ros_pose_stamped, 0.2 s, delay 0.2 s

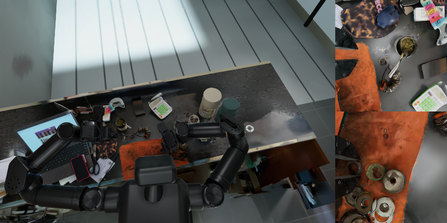R 303 -69 16, 0 1 -100, 38 -93 -1, 28. L 343 237 206, 25 -17 -95, -5 -98 17, 18. Camera -93 -48 1276, 48 -2 -87, -3 -100 0
right_pose: {position: {x: 0.3032, y: -0.0689, z: 0.0162}, orientation: {x: -0.981, y: -0.194, z: 0.002, w: 0.003}}
right_gripper: {position: 0.0280}
left_pose: {position: {x: 0.3428, y: 0.2375, z: 0.2055}, orientation: {x: 0.988, y: -0.012, z: 0.127, w: 0.086}}
left_gripper: {position: 0.0180}

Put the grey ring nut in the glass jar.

right_pose: {position: {x: 0.3026, y: -0.0699, z: 0.0386}, orientation: {x: -0.981, y: -0.193, z: 0.002, w: 0.003}}
right_gripper: {position: 0.0196}
left_pose: {position: {x: 0.3428, y: 0.2374, z: 0.2056}, orientation: {x: 0.988, y: -0.012, z: 0.127, w: 0.086}}
left_gripper: {position: 0.0179}
